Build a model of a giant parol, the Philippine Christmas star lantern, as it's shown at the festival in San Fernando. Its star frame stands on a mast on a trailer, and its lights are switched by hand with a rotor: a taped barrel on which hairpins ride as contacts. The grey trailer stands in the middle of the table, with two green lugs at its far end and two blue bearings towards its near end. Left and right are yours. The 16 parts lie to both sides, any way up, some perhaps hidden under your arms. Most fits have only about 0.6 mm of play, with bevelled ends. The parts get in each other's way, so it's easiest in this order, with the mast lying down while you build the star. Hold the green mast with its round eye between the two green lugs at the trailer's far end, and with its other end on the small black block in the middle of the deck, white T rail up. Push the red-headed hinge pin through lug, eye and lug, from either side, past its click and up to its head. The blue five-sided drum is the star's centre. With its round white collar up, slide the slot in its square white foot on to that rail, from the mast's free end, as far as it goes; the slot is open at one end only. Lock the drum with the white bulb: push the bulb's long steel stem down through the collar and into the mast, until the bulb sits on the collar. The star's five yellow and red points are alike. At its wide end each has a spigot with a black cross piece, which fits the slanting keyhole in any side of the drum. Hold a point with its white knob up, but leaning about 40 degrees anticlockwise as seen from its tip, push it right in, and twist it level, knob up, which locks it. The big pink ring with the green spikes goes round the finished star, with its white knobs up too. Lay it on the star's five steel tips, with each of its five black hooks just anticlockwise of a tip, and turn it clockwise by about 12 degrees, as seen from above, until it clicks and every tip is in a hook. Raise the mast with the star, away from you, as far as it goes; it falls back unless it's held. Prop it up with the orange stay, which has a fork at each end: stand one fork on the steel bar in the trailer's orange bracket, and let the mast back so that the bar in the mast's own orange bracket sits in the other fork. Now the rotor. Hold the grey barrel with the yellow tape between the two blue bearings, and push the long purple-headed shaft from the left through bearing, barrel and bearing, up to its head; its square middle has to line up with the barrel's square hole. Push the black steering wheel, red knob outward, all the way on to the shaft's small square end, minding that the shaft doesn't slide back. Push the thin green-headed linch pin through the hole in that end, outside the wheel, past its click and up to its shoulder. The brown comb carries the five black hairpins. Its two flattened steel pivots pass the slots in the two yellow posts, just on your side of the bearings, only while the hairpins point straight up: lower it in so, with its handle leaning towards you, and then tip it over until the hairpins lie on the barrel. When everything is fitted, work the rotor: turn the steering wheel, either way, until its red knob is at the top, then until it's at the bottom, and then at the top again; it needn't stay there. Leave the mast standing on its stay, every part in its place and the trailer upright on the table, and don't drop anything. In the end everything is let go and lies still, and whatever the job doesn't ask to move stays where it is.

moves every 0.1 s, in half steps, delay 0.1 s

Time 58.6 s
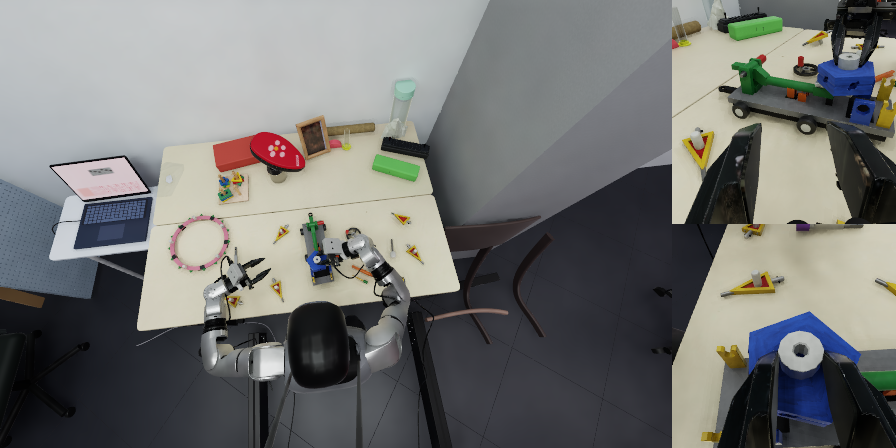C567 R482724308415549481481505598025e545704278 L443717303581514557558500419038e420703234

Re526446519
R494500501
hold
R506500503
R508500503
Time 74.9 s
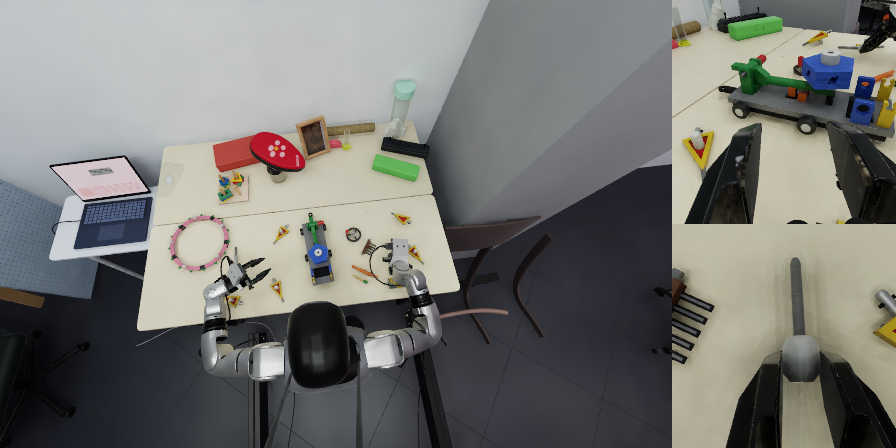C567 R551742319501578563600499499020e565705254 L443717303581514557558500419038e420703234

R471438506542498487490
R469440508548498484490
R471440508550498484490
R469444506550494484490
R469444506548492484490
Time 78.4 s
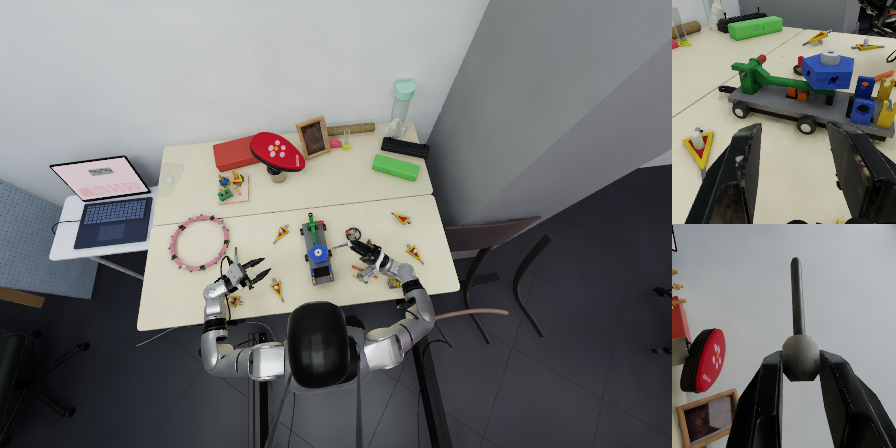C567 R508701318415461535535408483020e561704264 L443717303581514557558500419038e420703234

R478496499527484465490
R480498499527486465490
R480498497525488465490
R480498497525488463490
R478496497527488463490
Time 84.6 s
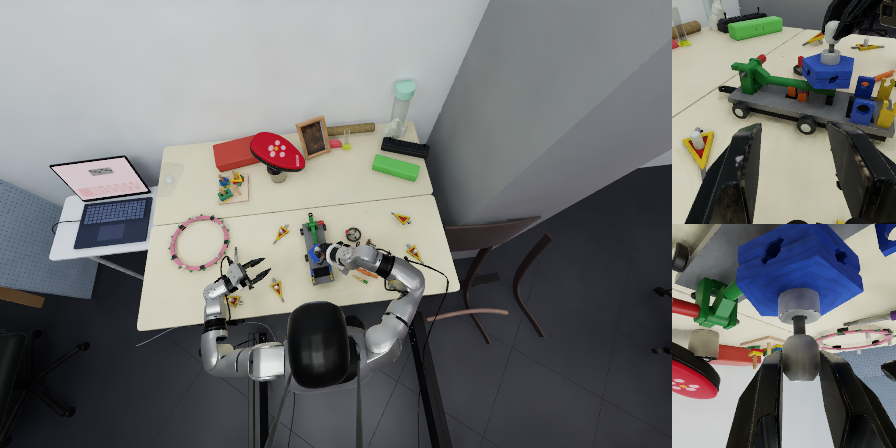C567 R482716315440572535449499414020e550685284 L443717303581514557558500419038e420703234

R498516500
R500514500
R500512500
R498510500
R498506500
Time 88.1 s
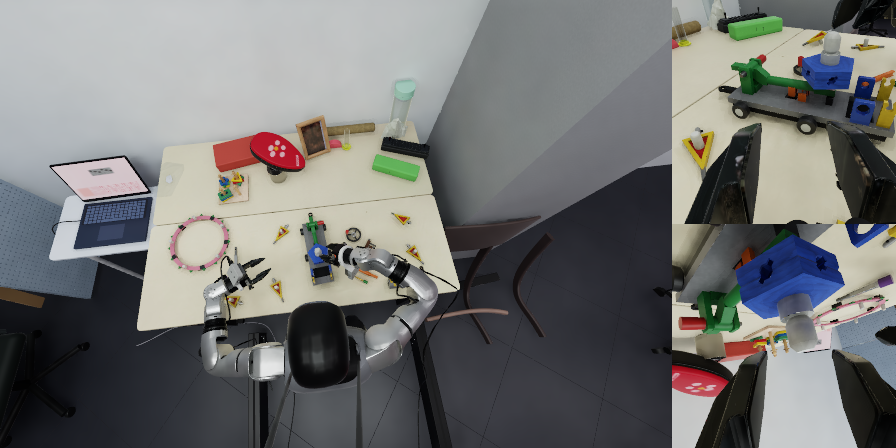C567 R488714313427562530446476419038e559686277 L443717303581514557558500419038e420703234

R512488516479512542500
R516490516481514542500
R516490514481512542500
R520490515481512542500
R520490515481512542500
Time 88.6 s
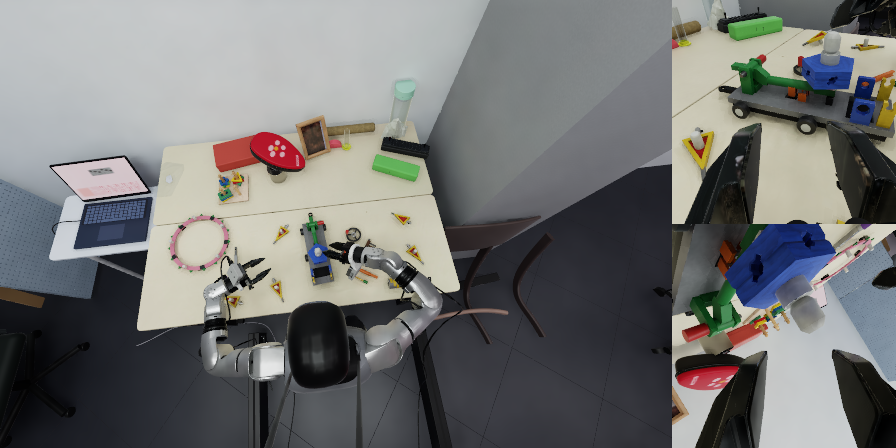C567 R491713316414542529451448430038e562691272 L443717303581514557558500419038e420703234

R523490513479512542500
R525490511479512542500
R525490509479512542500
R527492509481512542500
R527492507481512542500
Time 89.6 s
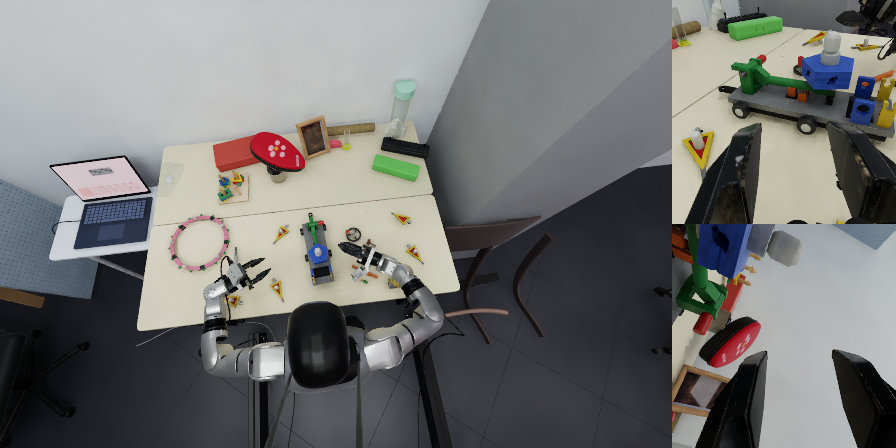C567 R502711319408497539486409460038e565699263 L443717303581514557558500419038e420703234

R538494503477516539500
R538494501475516539500
R538494499473518539500
R540492499473518539500
R541492497475518537505
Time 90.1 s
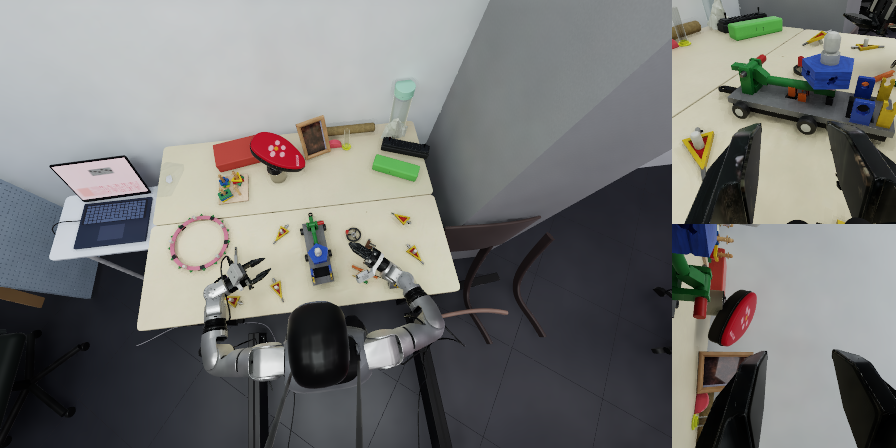C567 R510710319417481553508403478038e566702258 L443717303581514557558500419038e420703234

R541492497475518537505
R543494497473520535500
R545496498473522535500
R545498498472524531500
R545500498472524531500
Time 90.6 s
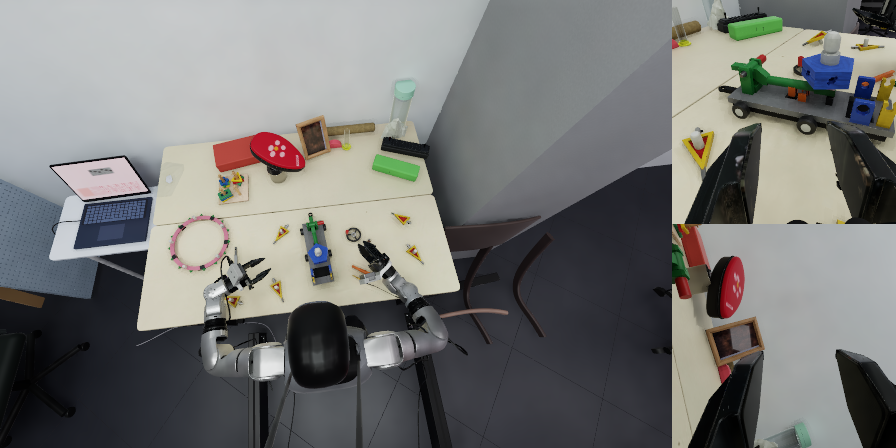C567 R520708319434473570531405492043e568702251 L443717303581514557558500419038e420703234

R545502498474526531500
R545506498474526529500
R545510498474528529500
R543512497474528529500
R542516499474530527500
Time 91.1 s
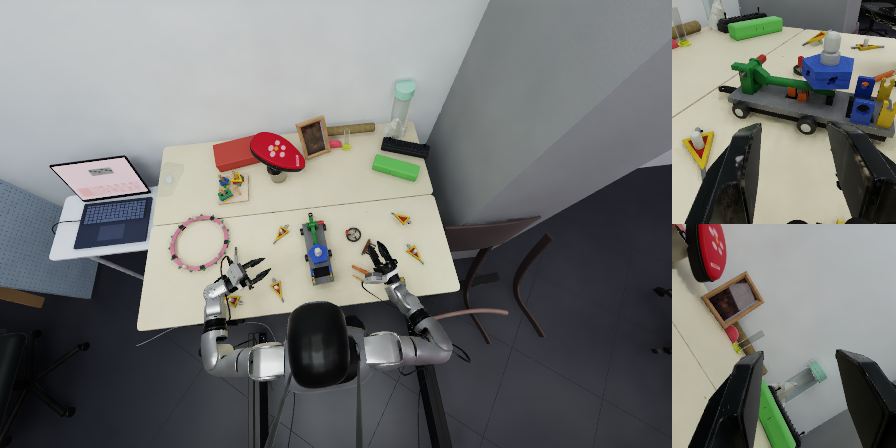C567 R530709319456475586551414501043e569702243 L443717303581514557558500419038e420703234

R540518499474532527500
R538520499476532527500
R538522499476532527500
R538526499479534526500
R536526499479534526500
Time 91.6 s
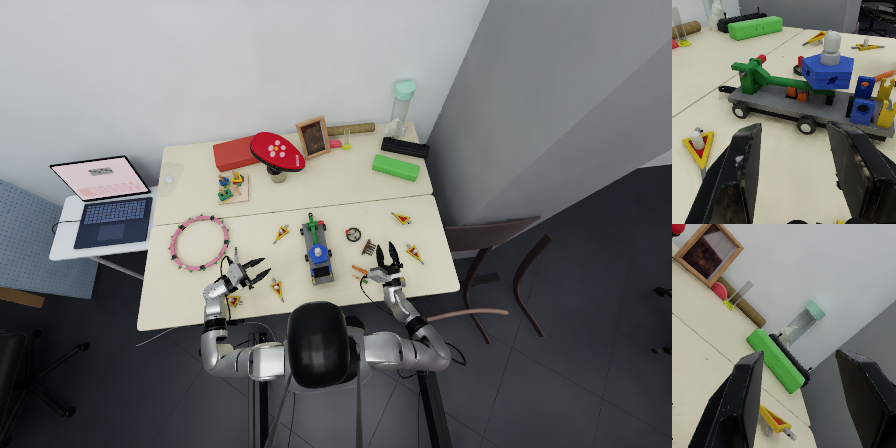C567 R539711320483483597568426498043e567704239 L443717303581514557558500419038e420703234

R534528498479534526500
R532528498479534526500
R531530498481534526500
R529530498481534526500
R527532497481534524500
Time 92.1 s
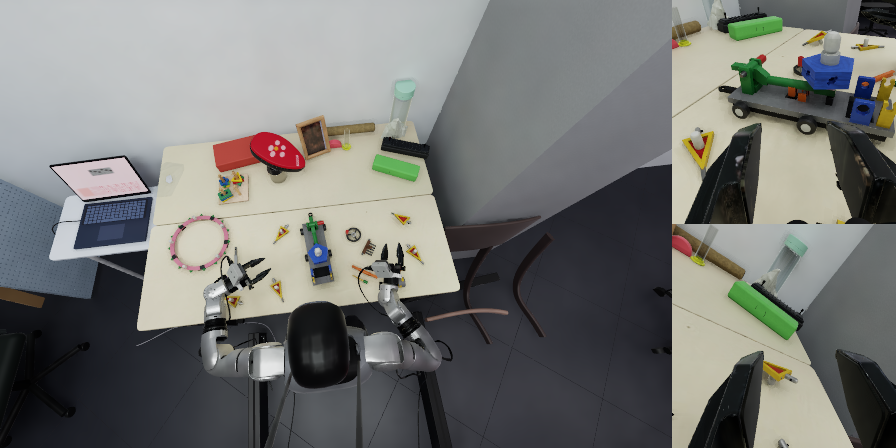C567 R547716321513495599580441487043e563710238 L443717303581514557558500419038e420703234

R527532495481532524500
R527532495483532526500
R525532495483532526500e456534511
R523532495484532528500e454534514
R525532495483532526500
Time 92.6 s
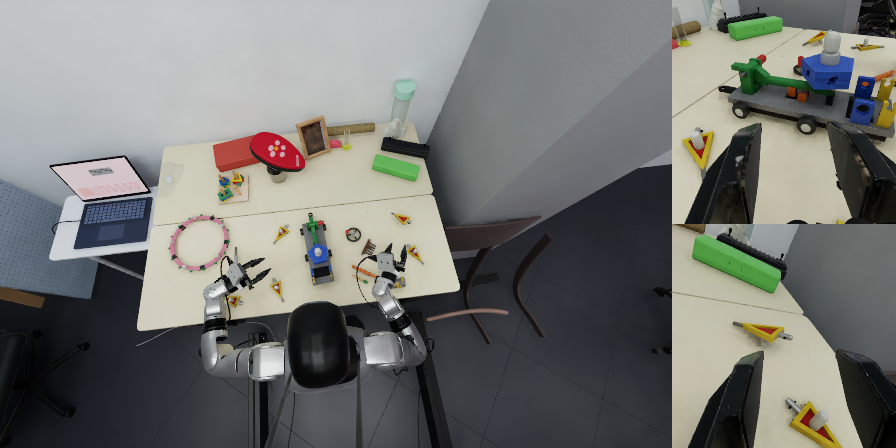C567 R553721322537511592585457471043e555717242 L443717303581514557558500419038e420703234

R525530495485532526500
R523534495482532528500
R523536493482530528500
R523536493482530528500
R521534491484528530500
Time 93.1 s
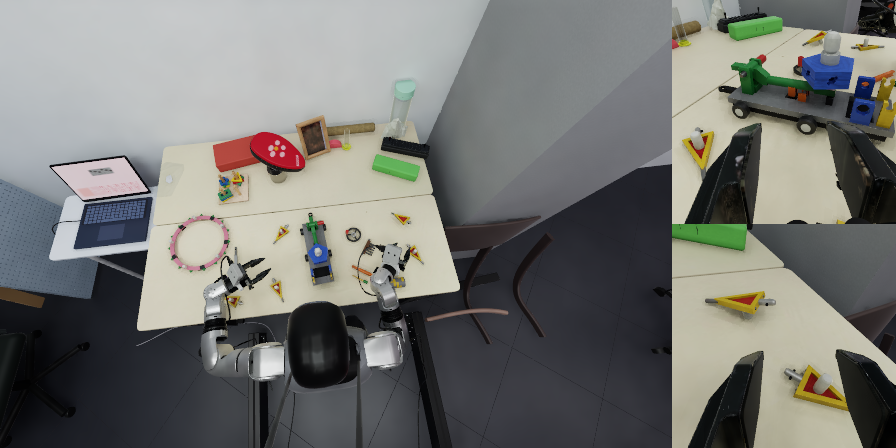C567 R558726322554530578584473452043e546721248 L443717303581514557558500419038e420703234

R519534490484528532500
R519532490484526532500
R519532490484524532500
R518530488486520532500
R513526490486516529500
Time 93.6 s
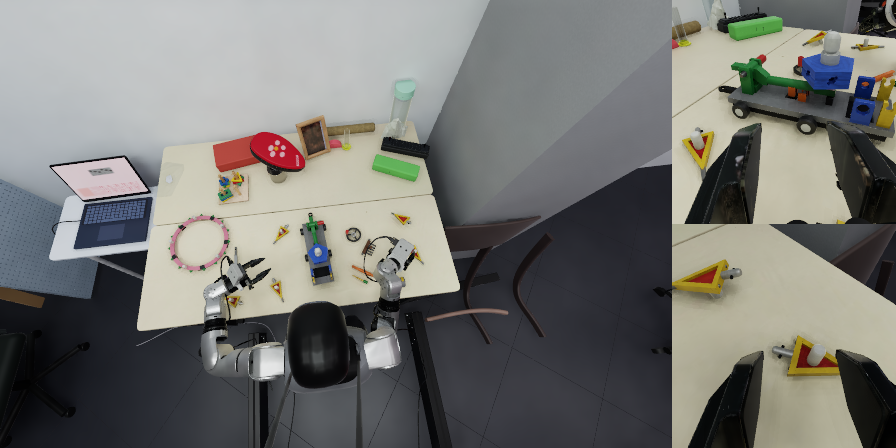C567 R564732321560552562576489436043e538722256 L443717303581514557558500419038e420703234

R509522491489512525500
R501514494492504513500
R499512494493502511500
R499510496492502513500
R501512496492504519500
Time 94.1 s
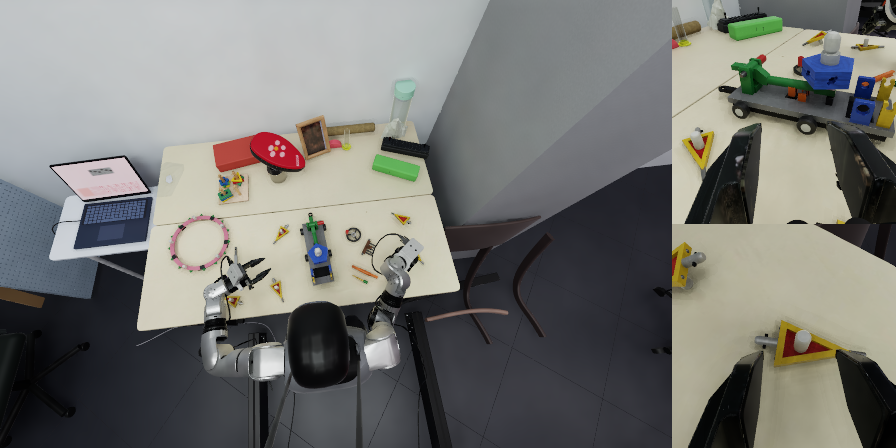C567 R567735320556564552570497429043e536721261 L443717303581514557558500419038e420703234

R502512496492504517500
R498510498495500509500
R494506499496496501500
R492500501498494498500
R492498503498494498500
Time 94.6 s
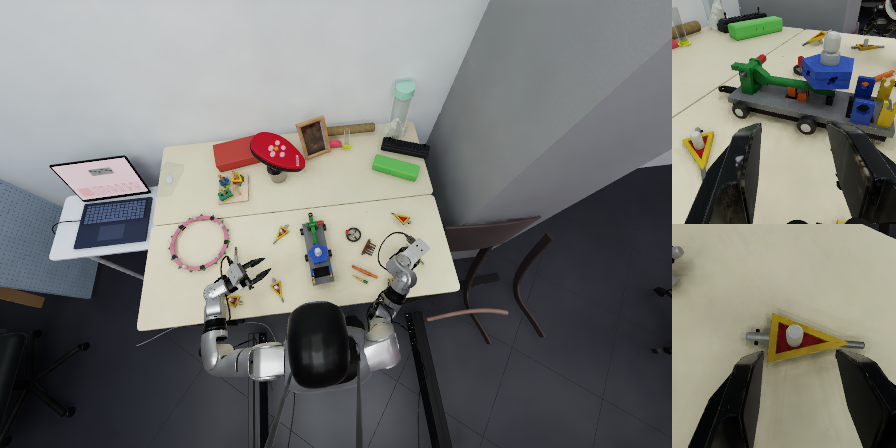C567 R569737318551572547566502425043e536719264 L443717303581514557558500419038e420703234

R492498503499494496500
R491498505499494496500
R493498505499494496500
R496496501
R500498500
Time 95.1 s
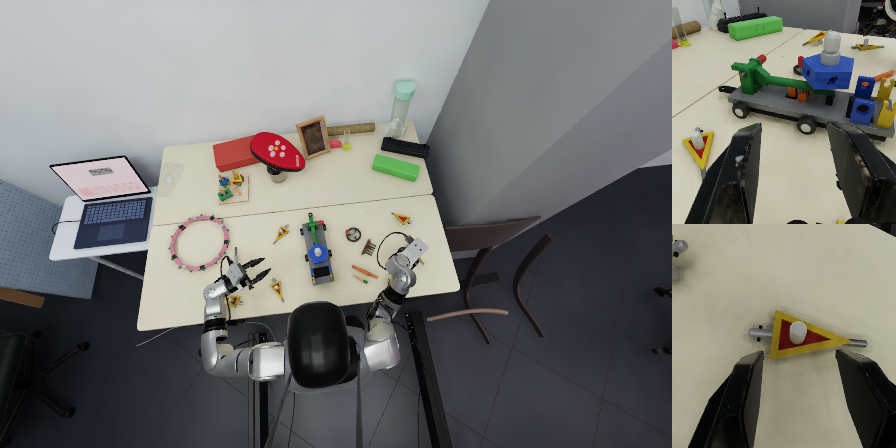C567 R568737319551572548568501427043e536719264 L443717303581514557558500419038e420703234

hold
hold
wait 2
R505512505
R511524509500500498500
R513526512
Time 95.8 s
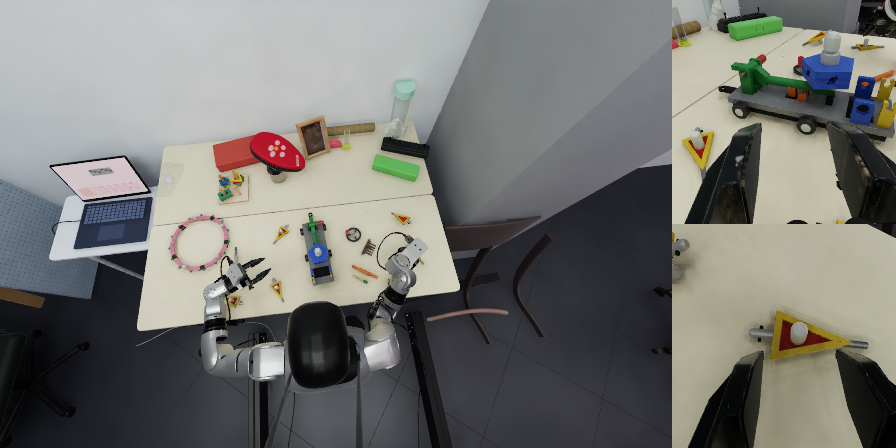C567 R568737319551571548569500427043e536719264 L443717303581514557558500419038e420703234

R513522512
R511516511
R513514508
R509510505
R510510503
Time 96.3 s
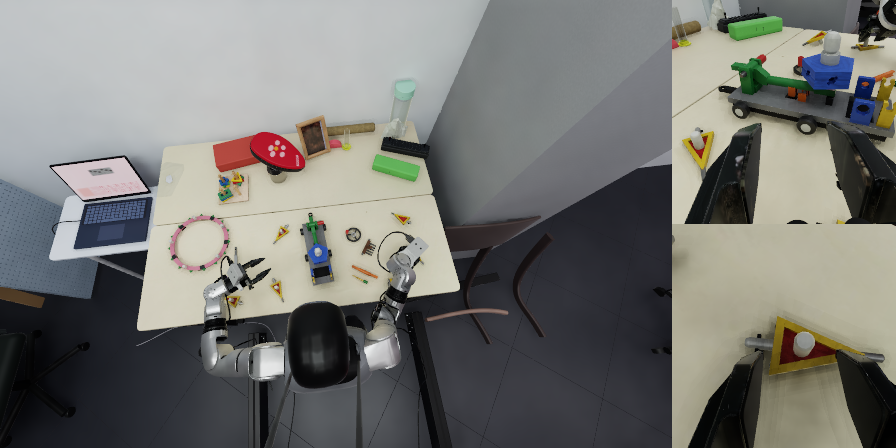C567 R570742321551571548569500428043e539719262 L443717303581514557558500419038e420703234

R511512505
R513512508
R511508505
R508504501
R506500501
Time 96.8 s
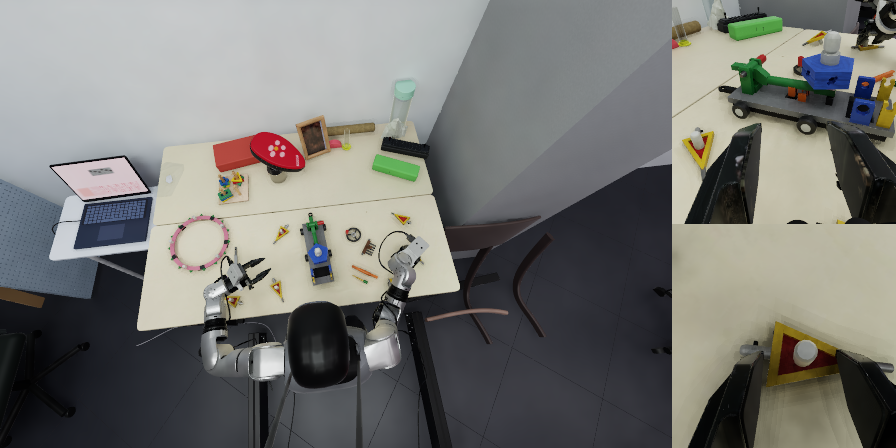C567 R571744323551571548569500428043e540719263 L443717303581514557558500419038e420703234

R504498501
R504498499
R506498499502502498460
R504498499502502498460
R502498500502502498473
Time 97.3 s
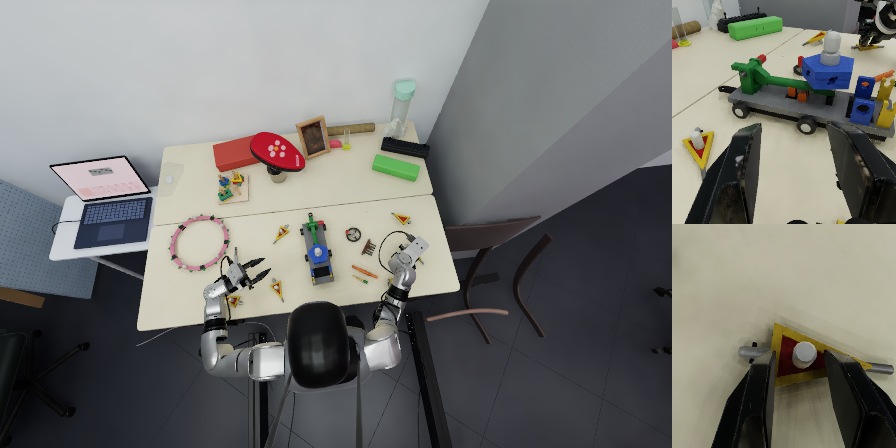C567 R572744322551571548569500427020e540719262 L443717303581514557558500419038e420703234

R500498502500500500490
R500500502500500500490
R498500502500500500490
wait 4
R500484500
R500466500
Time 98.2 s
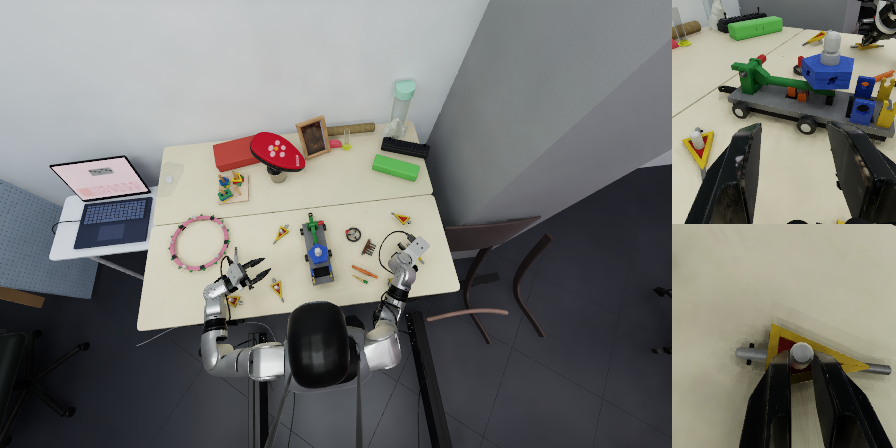C567 R572744323552570548568499427012e540719263 L443717303581514557558500419038e420703234

R491456505504490501490
R485458510510482501490
R472468515514470500490
R461476519516462500490
R449480522518456500490
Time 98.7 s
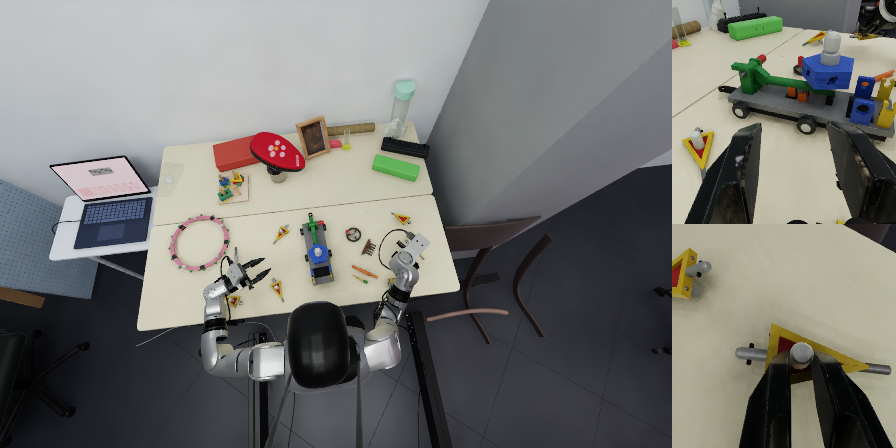C567 R569736325546568557576503435012e541718263 L443717303581514557558500419038e420703234

R440482525518454500490
R436482524518456502490
R436482524518456502490
R435484522518456504490
R435486518518456504490
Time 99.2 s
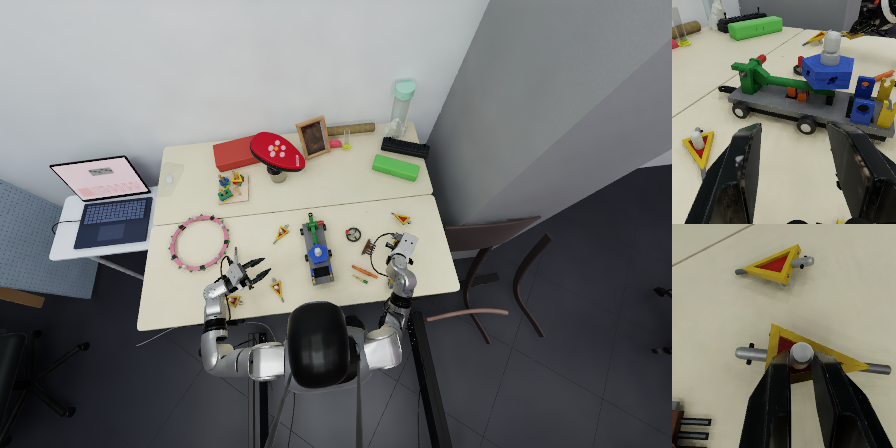C567 R556733330523560577593510464012e545719258 L443717303581514557558500419038e420703234

R433486518518456504490
R435484516518458504490
R436486514518458502490
R436486514518458504490
R438488512518460502490
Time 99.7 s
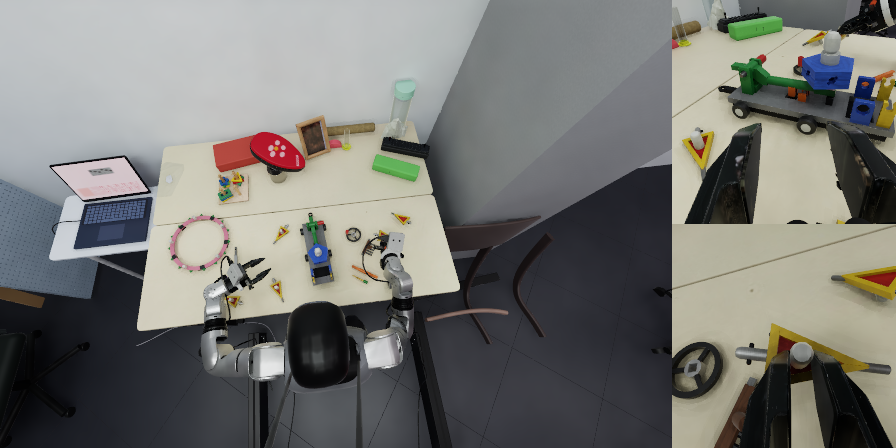C567 R541731333492549587599516499012e550718255 L443717303581514557558500419038e420703234

R442490511518460504490
R444492509518460504490
R446492509518460502490
R447494507518460502490
R449490508520460503490
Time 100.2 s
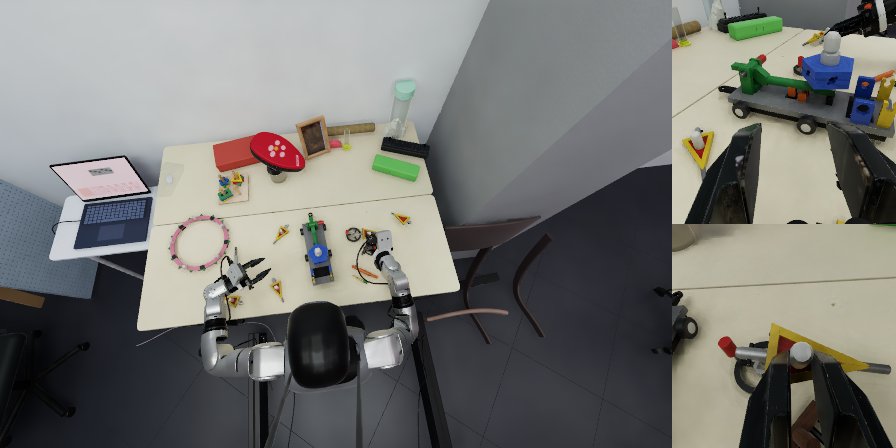C567 R526729335462538585593517534012e553716256 L443717303581514557558500419038e420703234

R451490506520460503490
R451490506520462503490
R453492504520462503490
R453492502520462503490
R456492500520462503490
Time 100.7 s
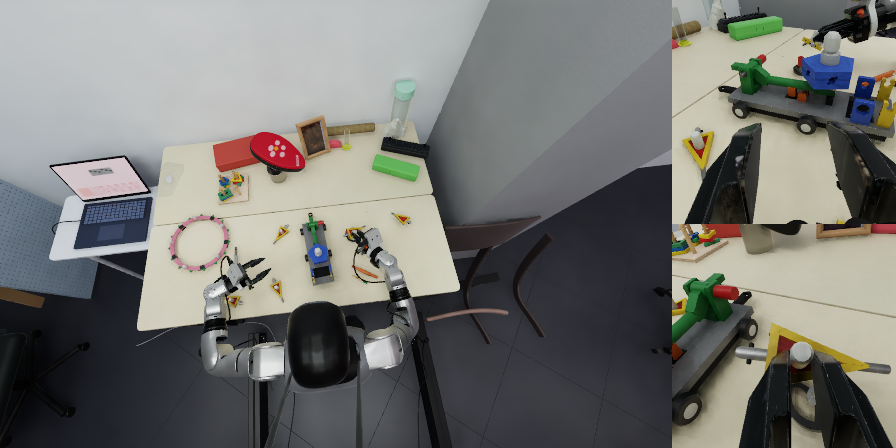C567 R513728336436526572576512563012e552715260 L443717303581514557558500419038e420703234

R456490500520462503490
R454492498520460503490
R454492496520460503490
R458494495518464502490
R467494494516470502490
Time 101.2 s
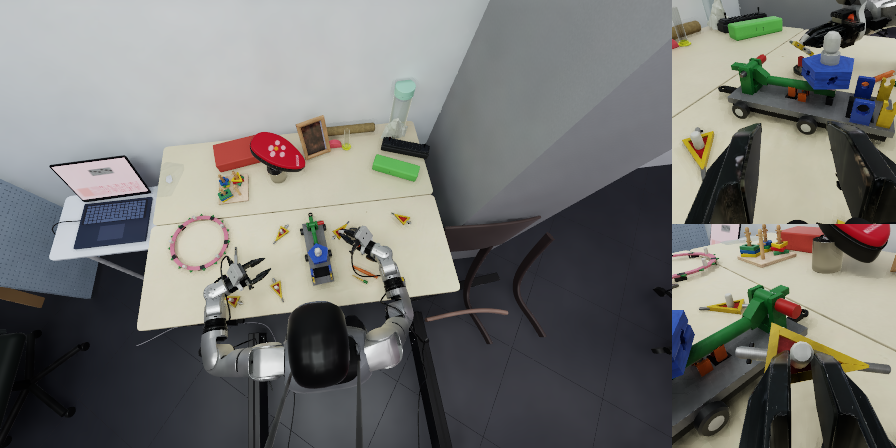C567 R501727335415516551552502586012e548713267 L443717303581514557558500419038e420703234

R474494495512476502490
R488494498508488503490
R490494499506490503490
R490492499508490503490
R486490500508488503490
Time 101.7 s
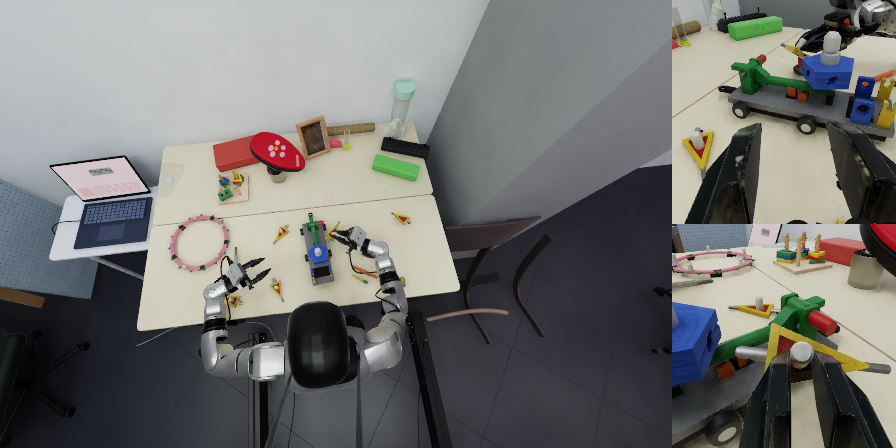C567 R495727333408513537537496593012e545712271 L443717303581514557558500419038e420703234

R488490500508490503490
R488490500506490503490
R488490498506490503490
R492490501506494503490
R498492504
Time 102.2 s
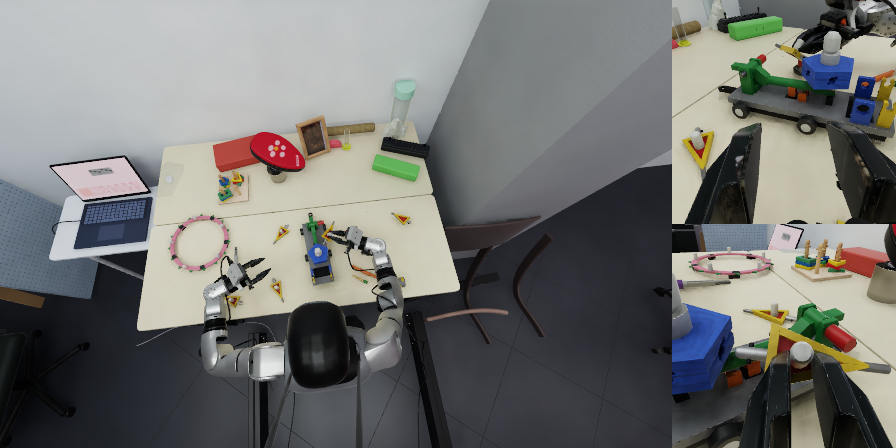C567 R492726332405511529528492596012e542710274 L443717303581514557558500419038e420703234

R501492504
R501490504
R501490504
R501490504
R503492504
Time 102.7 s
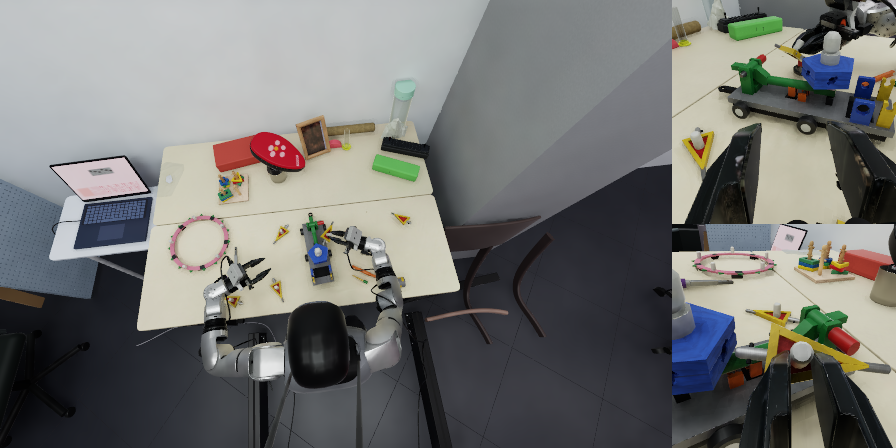C567 R491726332405511528527491596012e541710275 L443717303581514557558500419038e420703234

R501494504
R502494502
R500496502
hold
hold
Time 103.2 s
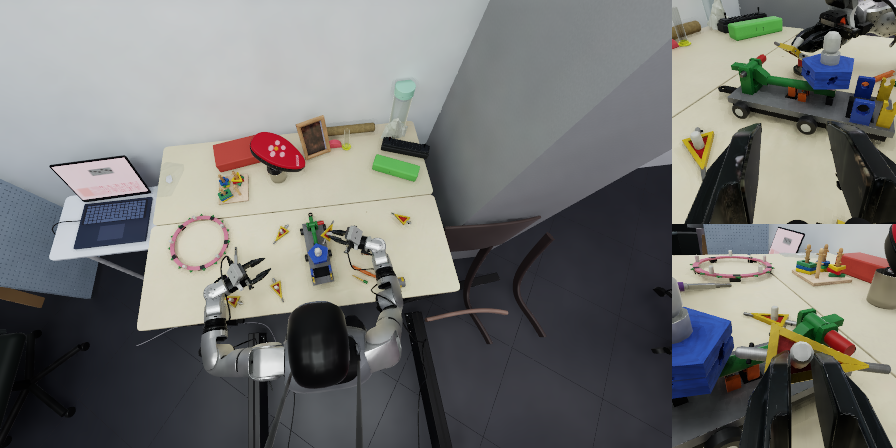C567 R491725333405510529528491596012e541710274 L443717303581514557558500419038e420703234

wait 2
R499504496
R495506491500498498490
R495506491
R495506489
R496508487
R494506483
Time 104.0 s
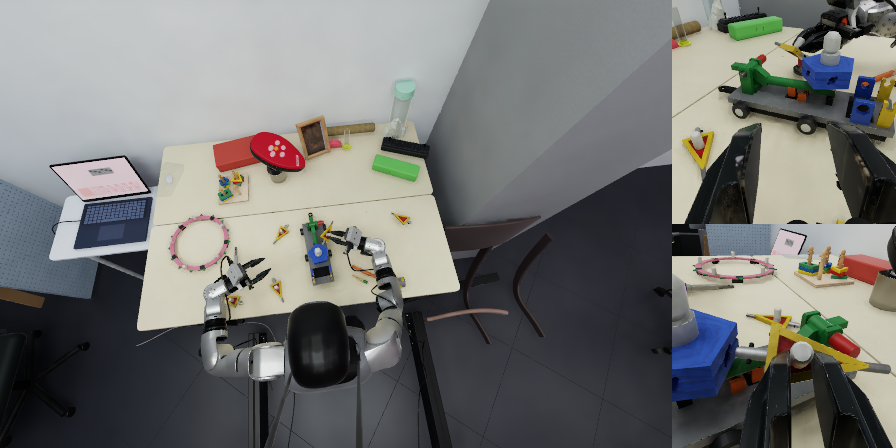C567 R491725331404509528527491596012e542711273 L443717303581514557558500419038e420703234

R496506485
R496506483
R494506481
R494506483
R496502485
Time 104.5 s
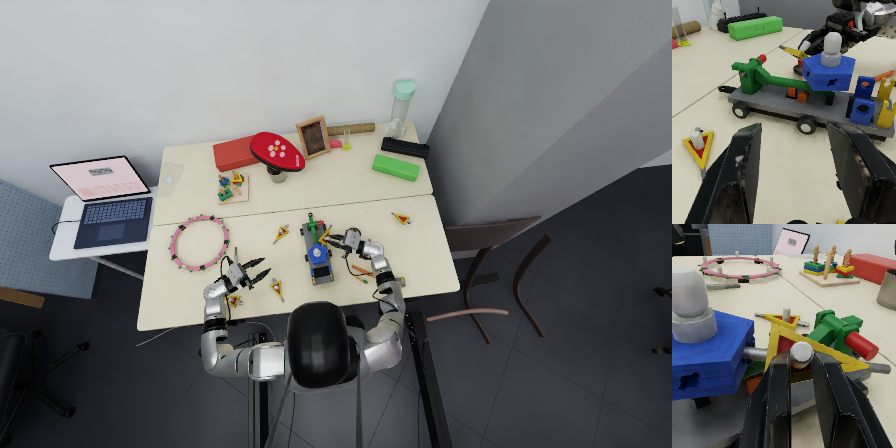C567 R490726328404509528527491596012e543713271 L443717303581514557558500419038e420703234

R496504483
R496504483
R494502485
R497502492
R499504494
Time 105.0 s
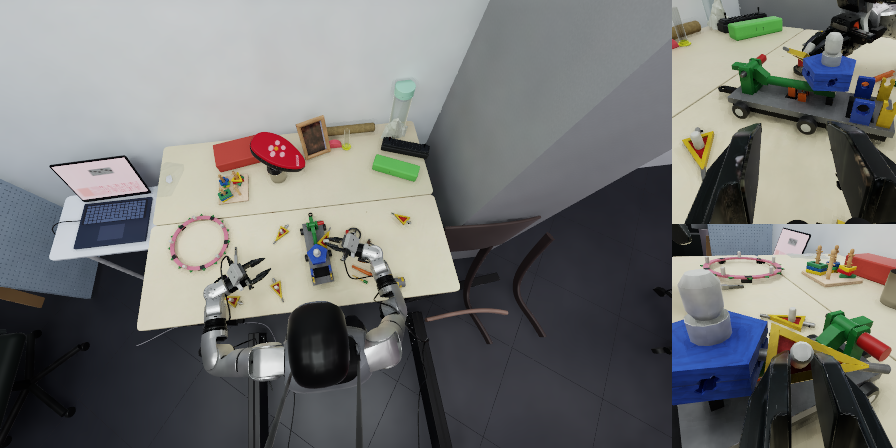C567 R489725326405509529528491596012e544714269 L443717303581514557558500419038e420703234

R499504494
R501504494
R501504494
R499504494
R499504496
R499502496
R499502496
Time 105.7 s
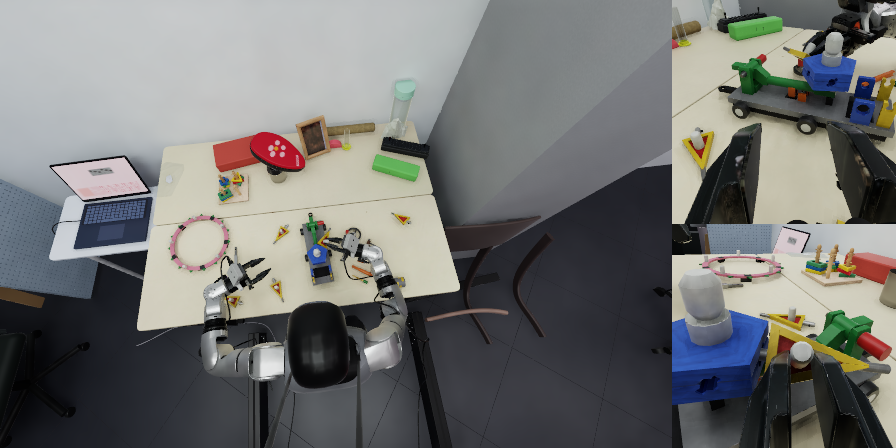C567 R489726326405510529528491596012e545714268 L443717303581514557558500419038e420703234

R499502496
hold
R500500500
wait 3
R500502500502506500490
R500504500506512501490
R498502500504510499490
R496498501502508498490
R498500500
R502500498
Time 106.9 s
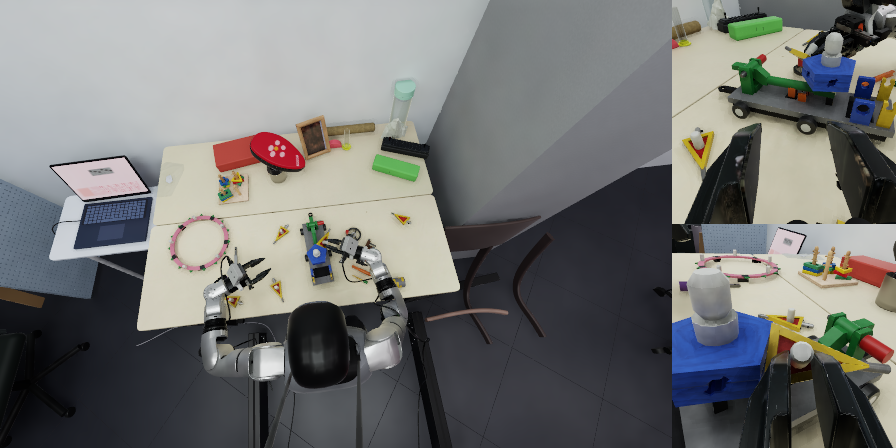C567 R488725325406509532531488594012e545715266 L443717303581514557558500419038e420703234

hold
hold
hold
hold
R500500502494502487490
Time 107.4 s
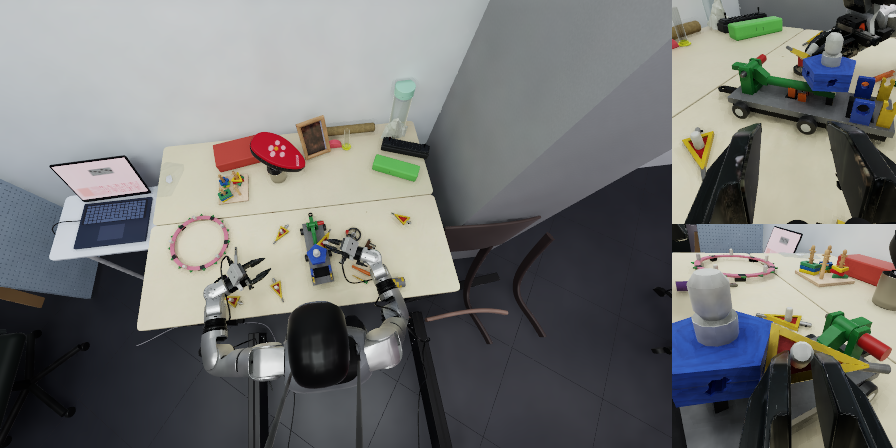C567 R488725325406510533532488594012e546715266 L443717303581514557558500419038e420703234

R499500504487502472490
R498500504481502461490
R496500503479502459490
R496500503479504459490
R498502502479506459490
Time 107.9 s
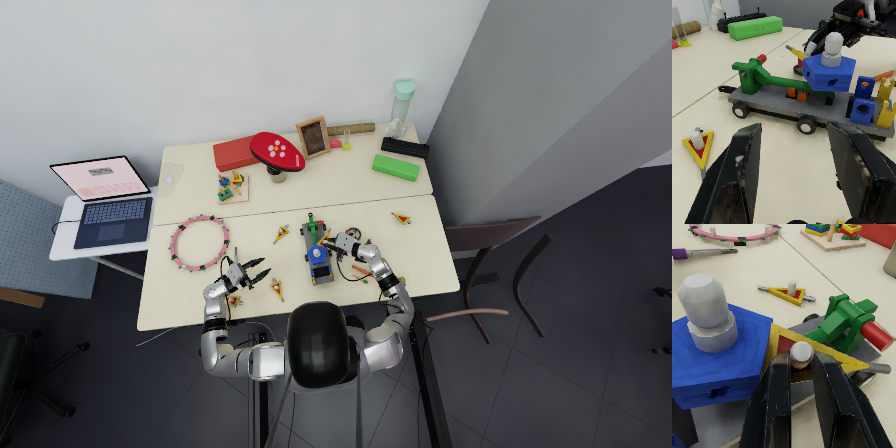C567 R488725325411534531529490595012e548710270 L443717303581514557558500419038e420703234

R498502502479506459490
R499502504479506459490
R499504504479506457490
R502504502479506457490
R506506503485506472490
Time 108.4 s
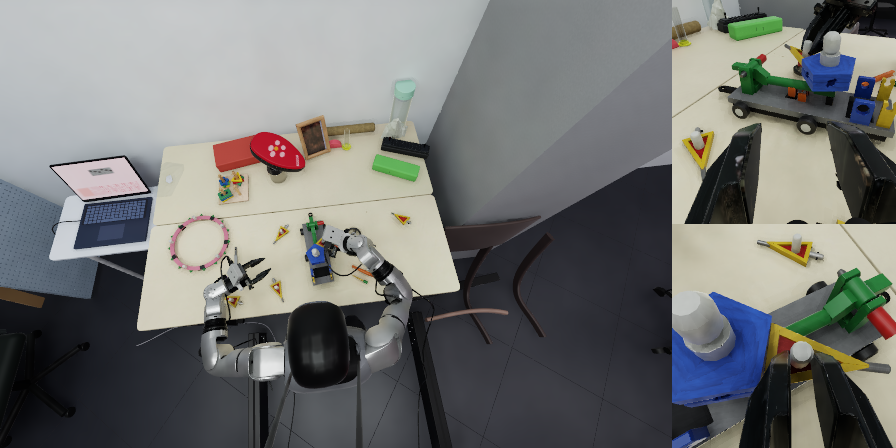C567 R487725325428564525528494596012e546701280 L443717303581514557558500419038e420703234

R506506503491506489490
R504502502
R501500504
R501500504
R501500504
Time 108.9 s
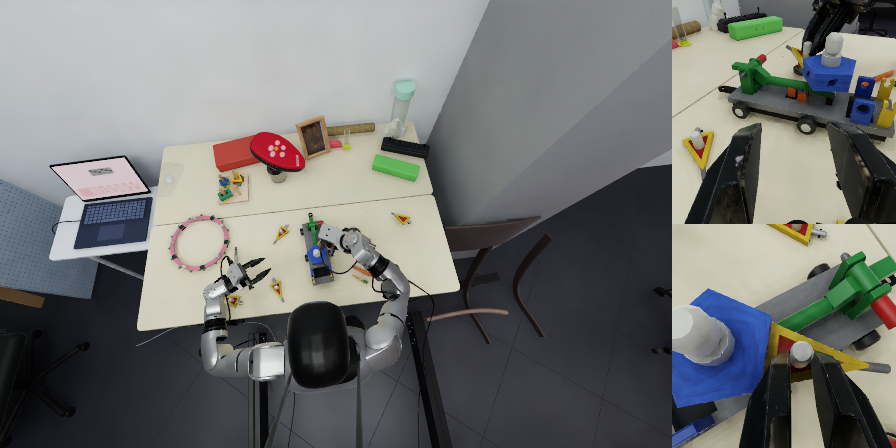C567 R487725325434571524529495596012e543698283 L443717303581514557558500419038e420703234

hold
hold
hold
hold
hold
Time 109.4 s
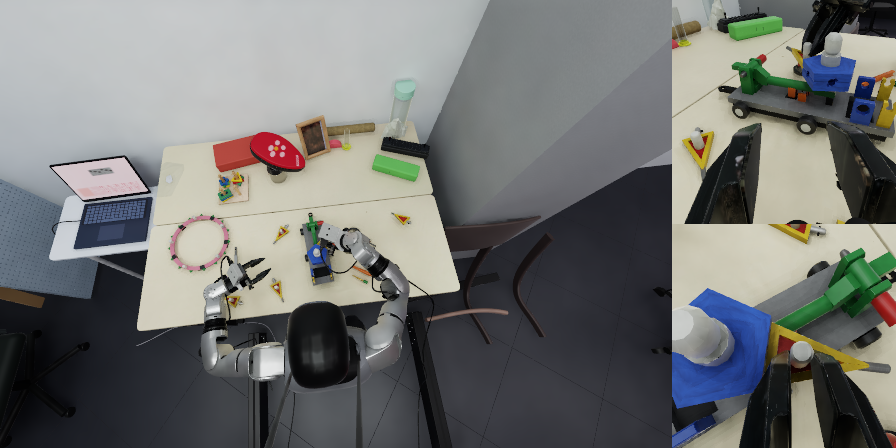C567 R488726325434572523530497595012e543698283 L443717303581514557558500419038e420703234

hold
hold
hold
hold
R500498502500500500514
R500498502500500500508
R500498502500500500505
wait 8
R513488496
R523476491
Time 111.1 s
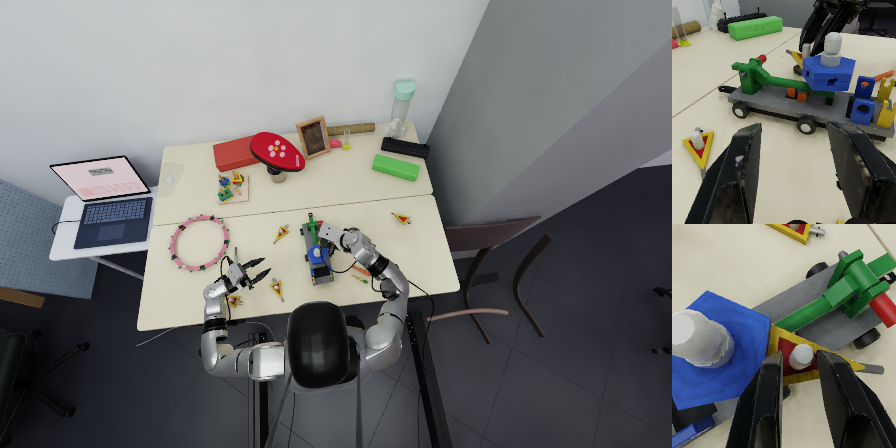C567 R488725325434572523530497595020e543697283 L443717303581514557558500419038e420703234

R517448478502502502500
R504432466503504506500
R477436455503504508500
R462448453505504511500
R463466461503504508500
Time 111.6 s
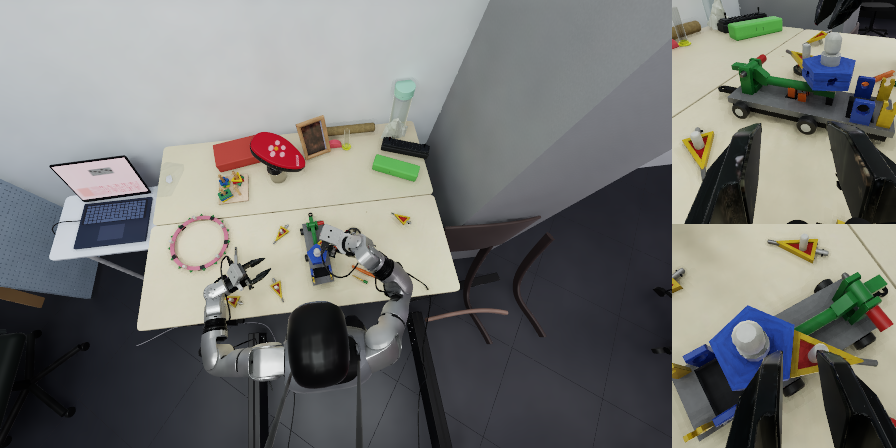C567 R487714319432569525531496595020e544696283 L443717303581514557558500419038e420703234

R462486463503506506500
R457502458503506504500
R450518451501506504500
R452528446498506502500
R449538441498504504500
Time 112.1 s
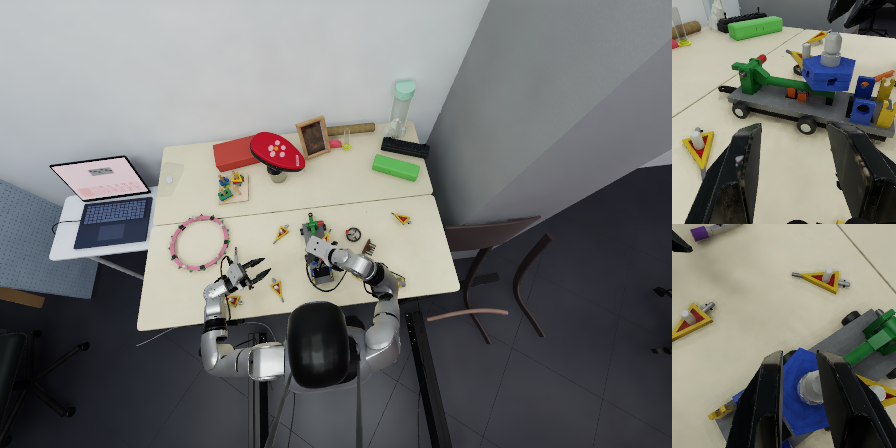C567 R476712310429564530534494594020e536701283 L443717303581514557558500419038e420703234

R453544442498506502500
R469534460
R469534462500504502500
R465544459499506504500e495530473
R456550450501508506500e494534467
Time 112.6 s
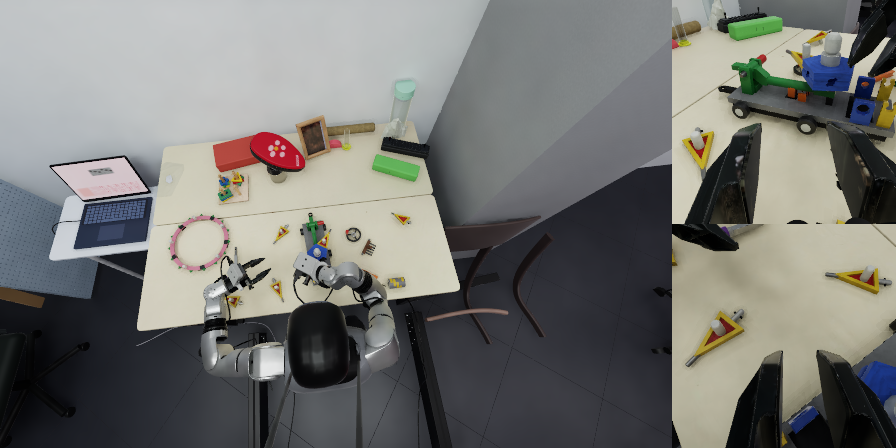C567 R467720300429562532538497592020e529709278 L443717303581514557558500419038e420703234

R468532464501504504500
R468536466501508504500
R460540463501510506500
R457546458501512506500e486528464
R466536469503508504500e491518475
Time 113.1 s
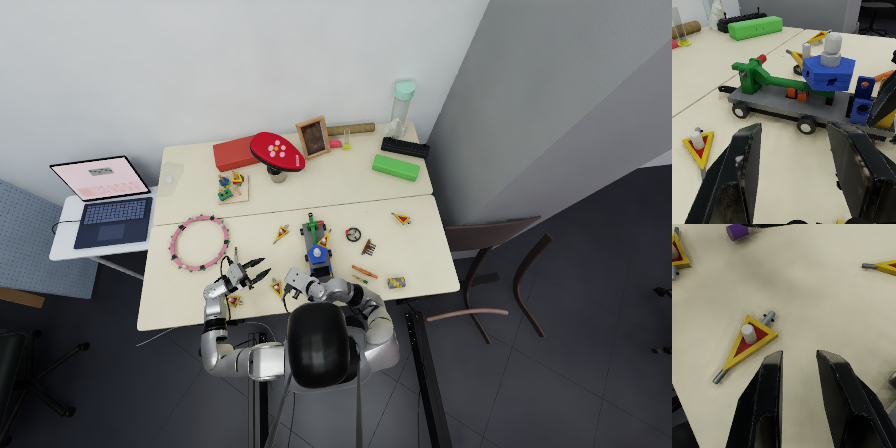C567 R459729292428559537545499589020e527715271 L443717303581514557558500419038e420703234

R471534474503508506500
R474530479503506508500
R476526481505506509500
R478520483505504507500
R482516484503504506500
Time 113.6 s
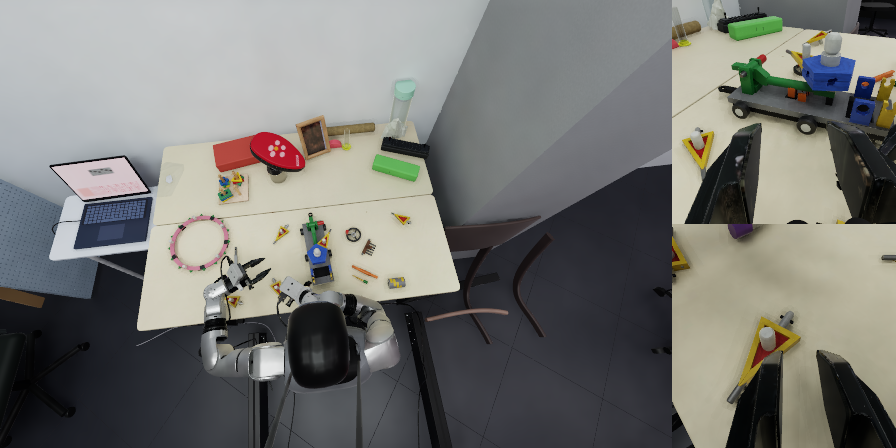C567 R454735289429555543551498586020e526718267 L443717303581514557558500419038e420703234

R484514484501502506500
R486512484
R486512484501502506500
R486512484
R488510484
